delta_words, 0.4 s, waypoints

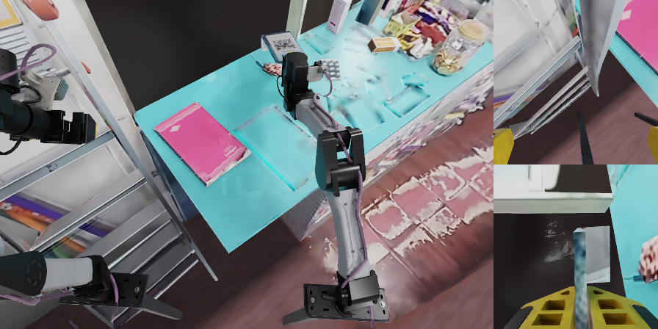R 166 666 791, 9 18 98, 4 98 -19, 6. L -379 527 384, 3 89 46, 100 -2 -3, 94. Camera 827, 2 86 50, 100 -2 0

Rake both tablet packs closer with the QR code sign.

R left 2 up 11 away 1 tipaway 2 ccw 1 close 6
